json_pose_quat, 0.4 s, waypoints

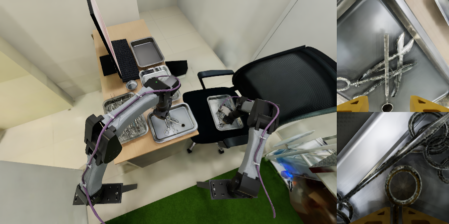R 439 -451 -202, 11 20 -97, 76 -65 -5, 5. L 360 3 107, 10 -4 -99, 93 -36 11, 30. Camera 48 -9 736, 45 -2 -89, -3 -100 0
{"right": {"position": [0.439, -0.451, -0.202], "rotation": [0.068, -0.904, -0.413, -0.090], "gripper": 0.005}, "left": {"position": [0.360, 0.003, 0.107], "rotation": [0.046, 0.824, 0.563, 0.032], "gripper": 0.030}}

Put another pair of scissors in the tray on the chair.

{"right": {"position": [0.448, -0.454, -0.202], "rotation": [0.062, -0.901, -0.418, -0.104], "gripper": 0.021}, "left": {"position": [0.359, 0.003, 0.107], "rotation": [0.044, 0.824, 0.564, 0.031], "gripper": 0.029}}
